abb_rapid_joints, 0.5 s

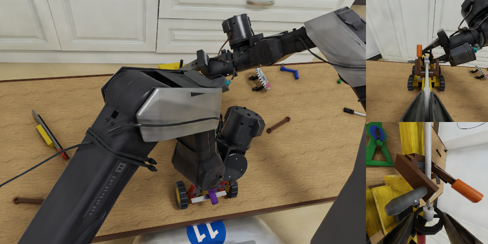R joints 27 136 -103 -2 36 -142, 468 17 437, 18 84 -52, -5 53 84, 45. L joints -60 132 -53 -59 63 -22, 328 8 437, 86 5 -50, 8 -100 3, 11. Camera -39 181 992, 54 -20 -81, -19 -97 12
T_ROB_R: MoveAbsJ [26.6,136.4,-102.5,-1.9,35.9,-142.4], vmax, fine, tool0;
T_ROB_R: g_MoveTo 44.5;
T_ROB_L: MoveAbsJ [-59.7,132.5,-52.9,-59.3,62.6,-22.0], vmax, fine, tool0;
T_ROB_L: g_MoveTo 10.8;

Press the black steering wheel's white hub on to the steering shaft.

T_ROB_R: MoveAbsJ [26.4,135.9,-100.5,-3.9,36.8,-141.8], vmax, fine, tool0;
T_ROB_R: g_MoveTo 0.0;
T_ROB_L: MoveAbsJ [-59.4,132.5,-53.2,-59.4,62.5,-22.3], vmax, fine, tool0;
T_ROB_L: g_MoveTo 0.0;
